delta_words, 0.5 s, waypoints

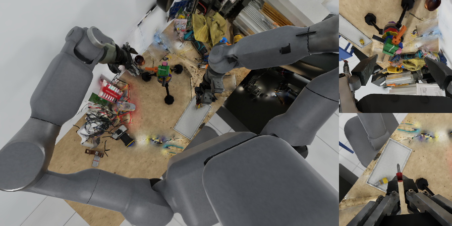R 146 873 154, -15 92 -37, -99 -16 1, 11. L -128 758 317, 40 90 18, -35 -3 94, 87. Camera 1094, 0 99 12, 100 0 0

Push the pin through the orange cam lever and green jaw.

R left 69 up 101 away 57 tipaway 21 ccw 18 tipleft 9 close 11 L right 0 open 1
